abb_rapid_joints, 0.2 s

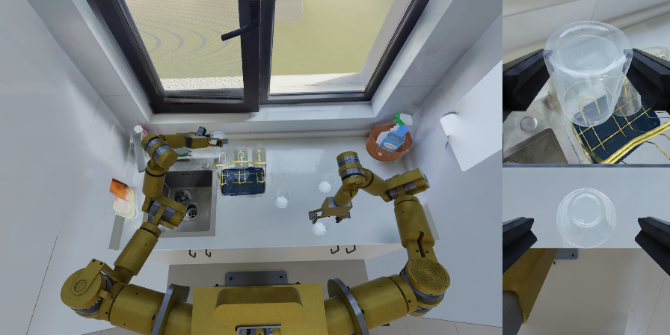R joints -24 61 52 -115 87 135 91, 283 -295 121, -3 0 -100, 0 -100 0, 87. L joints 15 94 -73 -77 -24 106 -22, 635 146 236, 50 -46 -73, -47 -86 22, 66. Camera 8 2 1189, 45 1 -89, -3 -100 -2
T_ROB_R: MoveAbsJ [-23.8,61.4,51.9,-114.8,86.9,135.3,91.0], vmax, fine, tool0;
T_ROB_R: g_MoveTo 87.0;
T_ROB_L: MoveAbsJ [14.7,94.1,-73.0,-76.9,-24.4,106.4,-22.0], vmax, fine, tool0;
T_ROB_L: g_MoveTo 65.6;

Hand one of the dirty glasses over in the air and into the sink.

T_ROB_R: MoveAbsJ [-26.1,59.9,51.6,-110.0,85.3,133.8,85.6], vmax, fine, tool0;
T_ROB_R: g_MoveTo 88.4;
T_ROB_L: MoveAbsJ [15.2,94.7,-72.4,-75.7,-24.0,106.6,-23.4], vmax, fine, tool0;
T_ROB_L: g_MoveTo 25.2;
